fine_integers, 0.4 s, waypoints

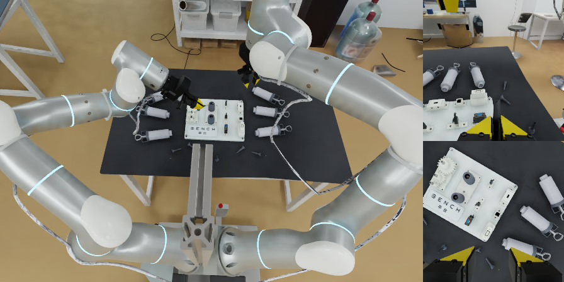R 587 -130 319, 0 0 -100, 49 -87 0, 33. L 527 72 234, -14 -80 -58, -99 17 -1, 6. Camera -95 20 1034, 49 0 -87, 4 -100 3
58739,-12977,31867,-30377,-7965,-18,3313,52684,7246,23382,14799,-17684,7702,640

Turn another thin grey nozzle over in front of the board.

57344,-7886,32701,-30323,-8231,-92,3368,53656,6825,23320,13700,-16140,8678,0
